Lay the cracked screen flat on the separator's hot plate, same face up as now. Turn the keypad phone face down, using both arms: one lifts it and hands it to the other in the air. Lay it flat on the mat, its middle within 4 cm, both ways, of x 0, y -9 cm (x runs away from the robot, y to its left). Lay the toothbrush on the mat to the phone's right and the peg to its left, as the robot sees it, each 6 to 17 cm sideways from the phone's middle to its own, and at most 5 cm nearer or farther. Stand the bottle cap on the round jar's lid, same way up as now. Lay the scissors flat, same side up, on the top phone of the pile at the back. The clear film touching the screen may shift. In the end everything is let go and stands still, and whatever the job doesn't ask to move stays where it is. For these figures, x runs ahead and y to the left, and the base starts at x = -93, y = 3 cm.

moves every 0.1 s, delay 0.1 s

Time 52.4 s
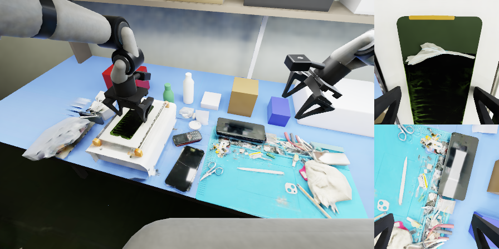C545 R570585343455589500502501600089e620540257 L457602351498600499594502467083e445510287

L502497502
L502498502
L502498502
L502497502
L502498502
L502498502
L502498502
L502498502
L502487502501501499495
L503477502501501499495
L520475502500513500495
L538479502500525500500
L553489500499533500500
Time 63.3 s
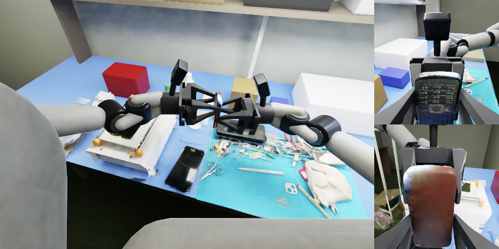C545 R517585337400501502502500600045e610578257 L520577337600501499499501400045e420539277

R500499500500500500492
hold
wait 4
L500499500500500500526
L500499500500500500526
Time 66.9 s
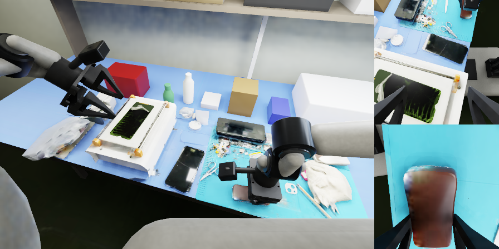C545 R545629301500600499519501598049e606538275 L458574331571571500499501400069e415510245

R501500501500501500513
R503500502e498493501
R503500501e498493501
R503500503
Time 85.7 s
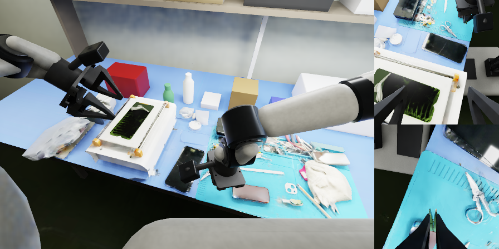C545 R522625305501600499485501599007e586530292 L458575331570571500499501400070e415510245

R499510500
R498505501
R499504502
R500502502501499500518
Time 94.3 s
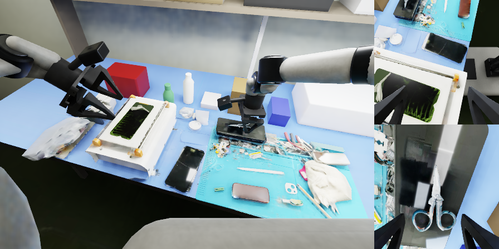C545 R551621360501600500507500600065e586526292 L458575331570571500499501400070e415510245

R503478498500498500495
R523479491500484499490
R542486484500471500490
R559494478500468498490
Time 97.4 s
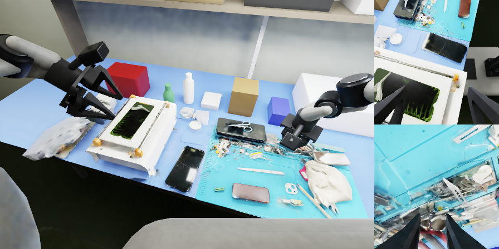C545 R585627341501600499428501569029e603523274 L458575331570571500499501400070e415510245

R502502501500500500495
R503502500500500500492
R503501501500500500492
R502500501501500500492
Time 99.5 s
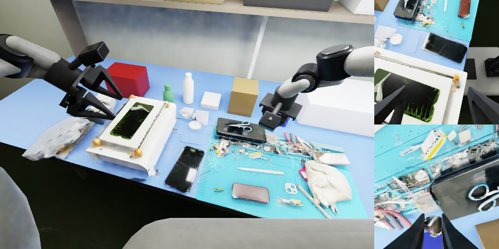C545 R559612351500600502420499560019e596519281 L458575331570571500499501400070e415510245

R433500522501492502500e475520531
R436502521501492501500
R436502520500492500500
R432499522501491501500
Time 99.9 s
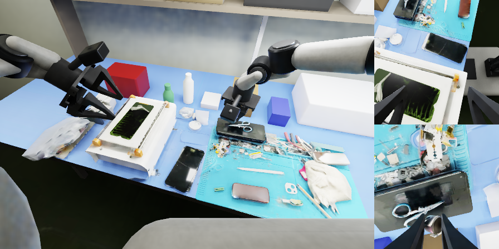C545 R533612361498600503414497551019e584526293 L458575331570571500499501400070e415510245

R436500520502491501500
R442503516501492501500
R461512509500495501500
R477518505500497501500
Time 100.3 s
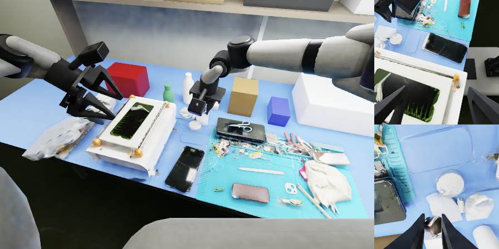C545 R510613368496600505409494542019e570533301 L458575331570571500499501400070e415510245

R492519501
R498514502
R499505502
R499500502
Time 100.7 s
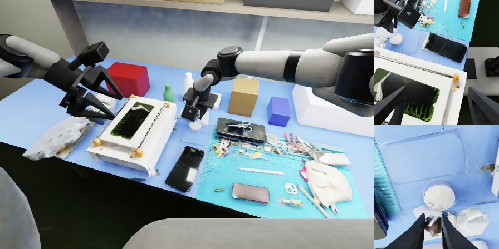C545 R510619368497600504409496541019e566537303 L458575331570571500499501400070e415510245

R498498502
R498498502
R499499502
R499499502
R499498502
R499498501
R499498502
R499498502
R499498501
R499498502
R498498502
R497500501500500507500
R496501501501500513500
R498503501500500518500
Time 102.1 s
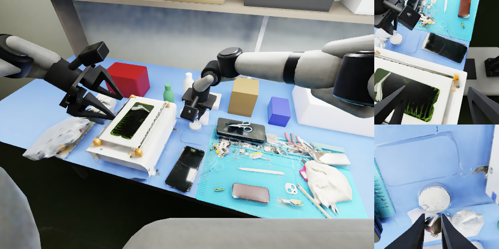C545 R508620369489599505409487540018e567539302 L458575331570571500499501400070e415510245

R498504500500500520500
R496505500500501520500
R496505499500501519500
R497505500500500515500
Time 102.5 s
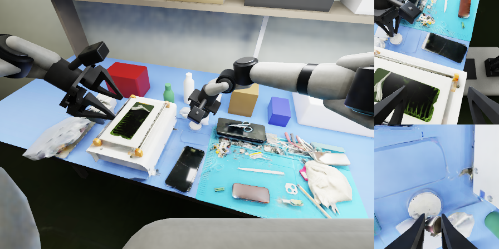C545 R506622369461592506417463541018e573544301 L458575331570571500499501400070e415510245

R499505500500500512500
R500505501501501508500
R502506502501501504500
R502505502
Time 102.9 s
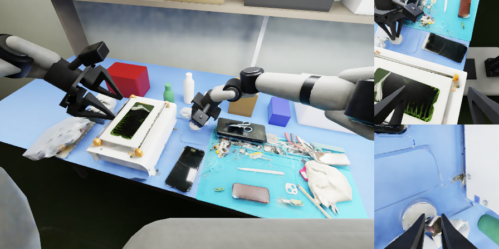C545 R505624368451587506421453540018e575548300 L458575331570571500499501400070e415510245

R501502502
R500500502
R501498503
R500498502
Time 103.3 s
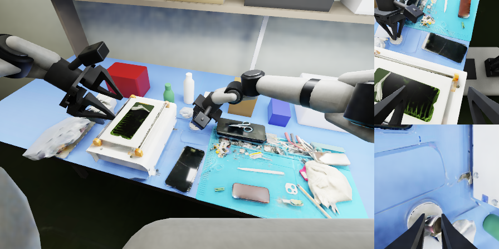C545 R506626368451587506421453540018e575549300 L458575331570571500499501400070e415510245

R499497502
R499497502
R499498502
R499498502
R500498502
R500498502
R500497502
R500497502
R500498502
R499498502
R499501503
R499504504
R499504503
R500505501
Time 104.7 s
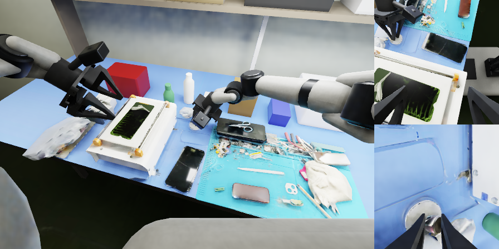C545 R505626369451587507422452540018e574549300 L458575331570571500499501400070e415510245

R501504500
R502504499
R502504499
R502504499
R502504499
R502504499
R502504499
R502504499
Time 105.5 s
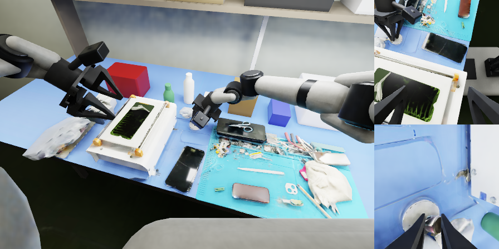C545 R505626370450586507422452540018e574550301 L458575331570571500499501400070e415510245

R502504499
R502503499
R502503499
R502503499
R502503499
R502505498
R503506497
R503506497
R502506496
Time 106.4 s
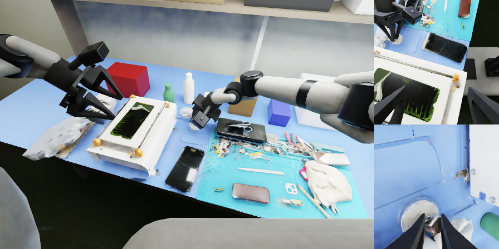C545 R505627370449586508423451540018e574550301 L458575331570571500499501400070e415510245

R502506496
R502506495
R502506496
R501505495
R501505495
R501505495
R501505495
R501505495
R501506495
R501505495
R501505495
R501505495
R501506495
R502506495
R504508495
R504508495
R504508496
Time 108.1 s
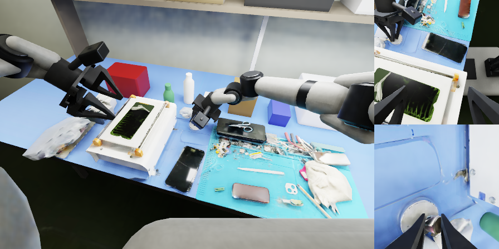C545 R505627370449586508423450539018e574550301 L458575331570571500499501400070e415510245

R504508496
R504508496
R504508496
R504507496
R504507496
R504508495
R504508496
R504507495
R504507496
R504508495
R504507496
R503506496498500498514
R502504497498500498510
R502502497499500498505
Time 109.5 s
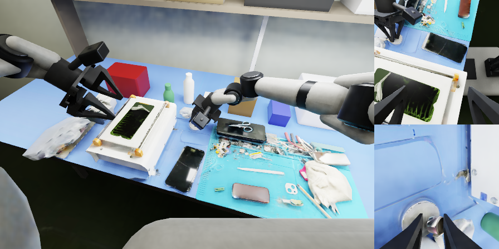C545 R504627370449586508423450540028e574550301 L458575331570571500499501400070e415510245

R504501497
R504498496498499499511
R506497497498500499511
R510492497499500498506
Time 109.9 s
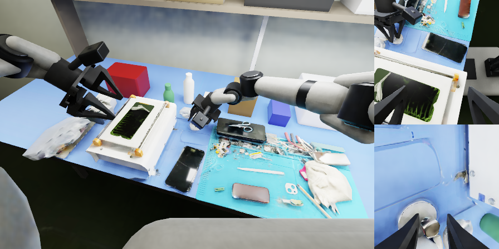C545 R504626369449586507423451540036e575549300 L458575331570571500499501400070e415510245

R513488497
R512475498499501491500
R508461498499502485500
R502452500500500485500
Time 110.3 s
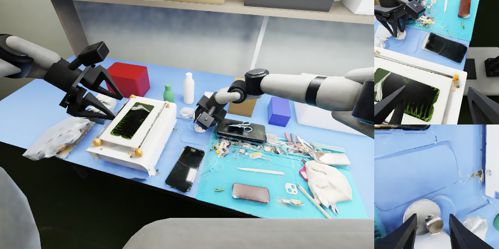C545 R511625366459591504418461543037e577545299 L458575331570571500499501400070e415510245

R500453501500500487500
R500468499500501489500
R498476497500500493500
R497484498500500497500
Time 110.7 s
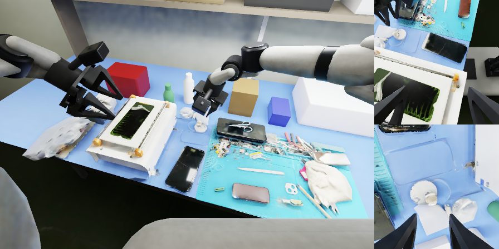C545 R513611366477597503413478544037e577534299 L458575331570571500499501400070e415510245

R496489499
R495491500
R495491499
R495491499
R495491499
R495491500
R495491500
R496491500
R496491500
R496491500
R496491500
R495491500
R497501501499498494525
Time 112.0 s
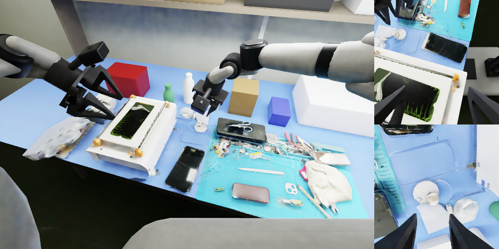C545 R513611366478598503413479545037e575533299 L458575331570571500499501400070e415510245

R498512501499498488525
R496520502499497485513
R494524501499497485500
R495520501499498491500
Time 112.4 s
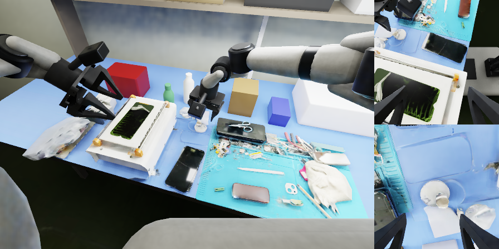C545 R514619367498600500410498543061e569536302 L458575331570571500499501400070e415510245

R494515499499499497500
R497507501
R498503502
R498500502
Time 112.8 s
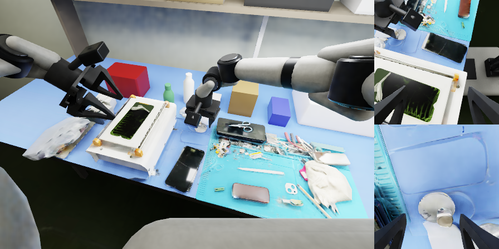C545 R514626366502600499410503543061e565540303 L458575331570571500499501400070e415510245

R496498501
R495496502
R495495502
R495494502
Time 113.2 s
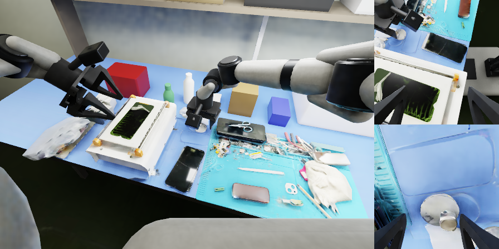C545 R514627366503600499410503543061e564540303 L458575331570571500499501400070e415510245

R495493502
R495493502
R495493502
R495493502
R496493502
R496494501
R497496501
R498496501
R498496501
R498496501
R498496501
R498496501
R497496501
R497496501
R497496500
R497496500
R498496501
R496501502
R493506501
R494507501
R497508500
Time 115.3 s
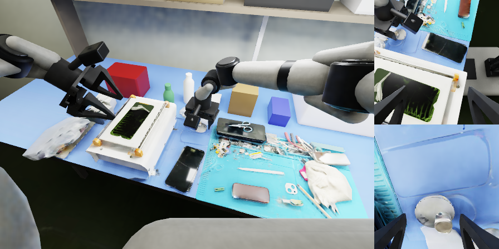C545 R512629366502600499409502542061e563541303 L458575331570571500499501400070e415510245

R500505502
R499503501
R494500502
R491498505
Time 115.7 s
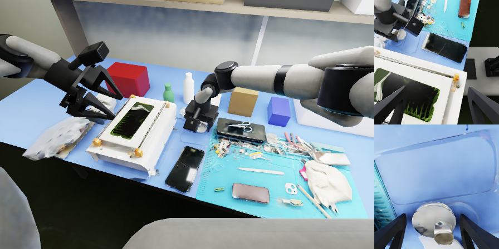C545 R512631367502600499409502542061e561543304 L458575331570571500499501400070e415510245

R490499505
R490499503
R491498504
R491498504
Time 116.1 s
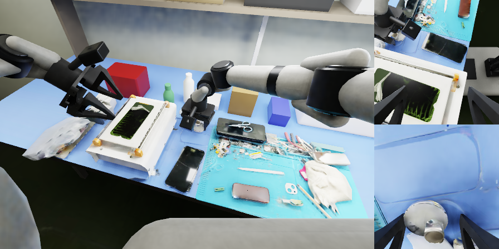C545 R509631369501600500409501542061e558544304 L458575331570571500499501400070e415510245

R492498503
R492499503
R494499502
R496499501
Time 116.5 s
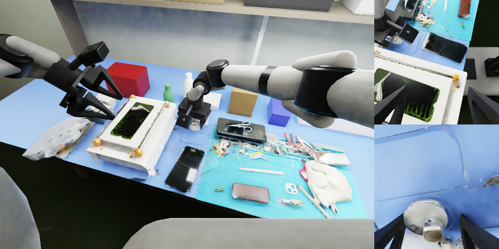C545 R506631370501600500409501542061e554545305 L458575331570571500499501400070e415510245

R498498501
R500498501
hold
hold
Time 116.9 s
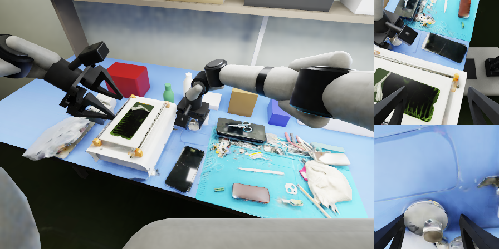C545 R505631371501600500409501542061e553545305 L458575331570571500499501400070e415510245

R501498500
hold
hold
R501498500500500500510
R502497500500499500510
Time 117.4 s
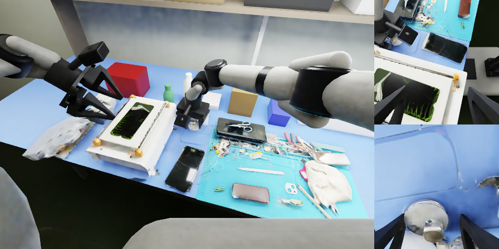C545 R505631370501600500409501542066e553545305 L458575331570571500499501400070e415510245

R501487499500499500505
R500477499
R503465499
R506459500501502500500
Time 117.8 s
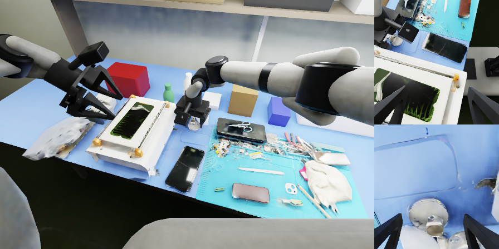C545 R505624369501600498409501540070e558541304 L458575331570571500499501400070e415510245

R522460487501506500500
R537464473501509499500
R551468467501511499500
R554468468502513500500
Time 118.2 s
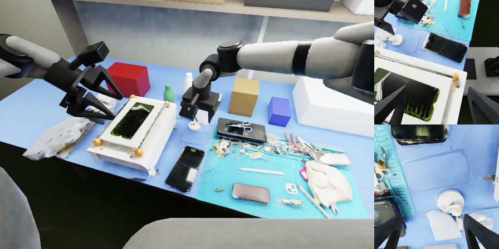C545 R516611358502600498413503549070e573528298 L458575331570571500499501400070e415510245

R547470469501512501500
R541473471501510501500
R530479478501508501500
R522484483501506501500e521487477
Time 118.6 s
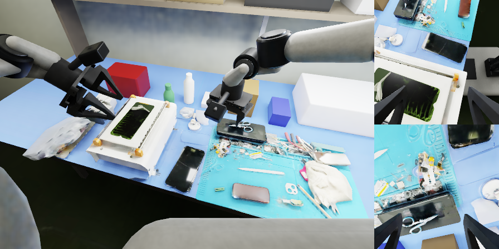C545 R533602346502600498420503560070e588516287 L458575331570571500499501400070e415510245

R510490492501504501500e512495488
R502495496
R500498500
R498498499
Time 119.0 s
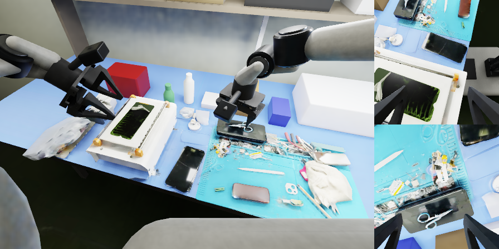C545 R536600344501600499422501563070e592514282 L458575331570571500499501400070e415510245

R499498500
R499498500
R499498500
R499498500
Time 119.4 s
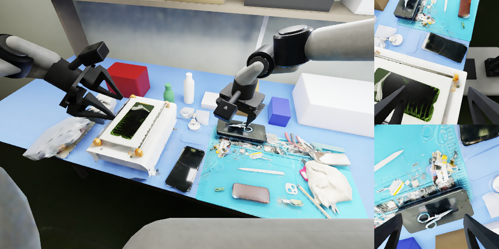C545 R536600344501600499422501563070e592514282 L458575331570571500499501400070e415510245

R499497500
R499497500
R499498500
hold
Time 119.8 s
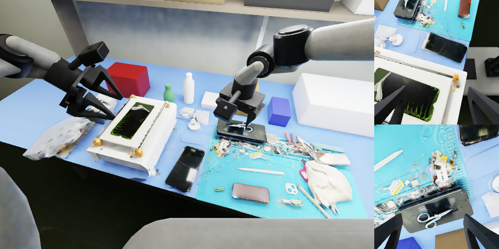C545 R535600344501600499422501563070e592514282 L458575331570571500499501400070e415510245

hold
hold
hold
hold
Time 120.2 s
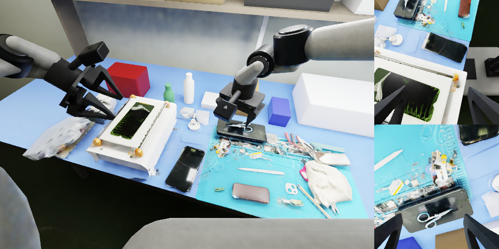C545 R535600344501600500422501563070e592514282 L458575331570571500499501400070e415510245

done
